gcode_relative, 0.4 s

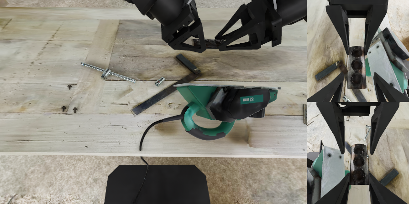R 499 -139 210, 0 78 -62, 100 0 0, 31. L 496 -82 216, -1 -75 -67, -100 1 1, 51. Base. Camera 217 24 416, 50 0 -87, 0 -100 0

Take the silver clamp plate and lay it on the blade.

T1 G91 G1 X-6.4 Y-19.3 Z-1.4 A-0.4 B0.0 C2.3 S18.1
T2 G91 G1 X6.1 Y38.0 Z12.0 A-0.2 B0.1 C1.2 S56.3
M100 (base) 0.0 0.0 0.1
